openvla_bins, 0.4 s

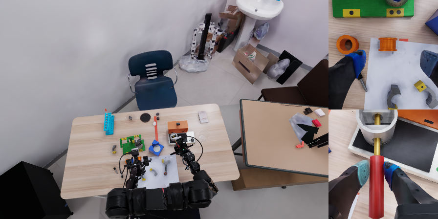R 94 247 1232, -27 -21 94, 92 -36 18, 18. L -172 330 1164, -8 -4 100, 98 -18 7, 69. Camera 1251, -2 -50 -87

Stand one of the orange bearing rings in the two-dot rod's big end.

128 128 128 128 128 128 0 129 138 130 124 130 129 188
